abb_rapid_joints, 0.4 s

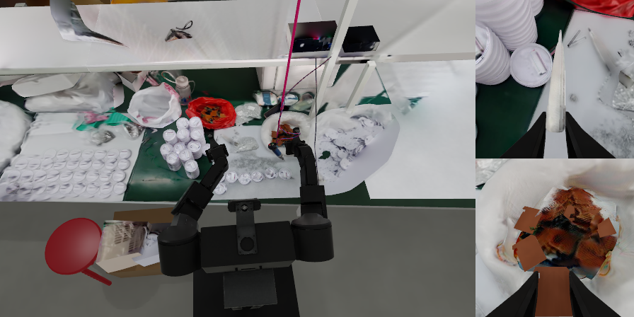R joints -28 16 1 -62 -24 15 46, 596 -291 57, 71 21 -67, 14 -98 -16, 30. L joints 36 -4 -41 72 23 54 -64, 563 94 78, 53 8 -84, 27 -96 8, 19. Camera -182 32 1351, 48 -3 -88, -8 -100 -1
T_ROB_R: MoveAbsJ [-27.7,15.9,0.6,-61.9,-23.8,15.3,45.6], vmax, fine, tool0;
T_ROB_R: g_MoveTo 30.4;
T_ROB_L: MoveAbsJ [35.9,-3.9,-41.0,71.6,23.3,53.7,-64.2], vmax, fine, tool0;
T_ROB_L: g_MoveTo 19.2;

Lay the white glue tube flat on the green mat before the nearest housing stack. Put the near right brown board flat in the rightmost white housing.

T_ROB_R: MoveAbsJ [-21.7,17.4,-3.0,-70.7,-27.3,15.5,47.9], vmax, fine, tool0;
T_ROB_R: g_MoveTo 19.9;
T_ROB_L: MoveAbsJ [33.0,-10.6,-42.7,84.5,18.6,57.0,-70.4], vmax, fine, tool0;
T_ROB_L: g_MoveTo 0.0;
